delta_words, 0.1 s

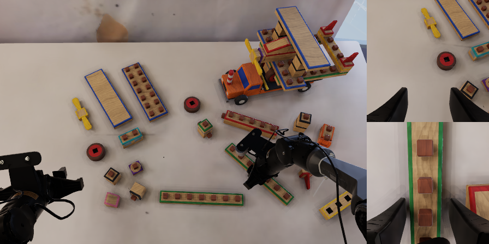R 206 829 299, -13 98 13, 72 0 69, 45. L -290 655 227, -8 73 68, 99 0 13, 44. Camera 845, 0 88 48, 100 0 0

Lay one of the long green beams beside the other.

R right 2 down 3 near 3 tipaway 0 open 1 L right 0 open 1
